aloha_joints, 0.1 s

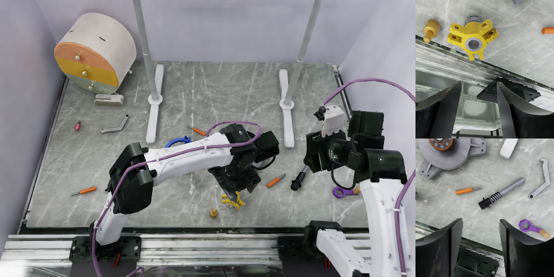R joints -4 50 62 -64 -15 -19, 202 -283 224, 61 23 -76, 36 -93 0, 49. L joints -67 117 106 -76 -2 -99, 132 -84 128, 4 -6 -100, 52 -85 7, 49. Camera -175 42 954, 51 -4 -86, -1 -100 4
[-1.170, 2.038, 1.844, -1.319, -0.029, -1.720, 0.54, -0.063, 0.877, 1.080, -1.111, -0.269, -0.332, 0.54]

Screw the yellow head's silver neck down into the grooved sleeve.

[-1.175, 2.074, 1.861, -1.361, -0.024, -1.787, 0.55, -0.063, 0.877, 1.080, -1.110, -0.269, -0.332, 0.55]
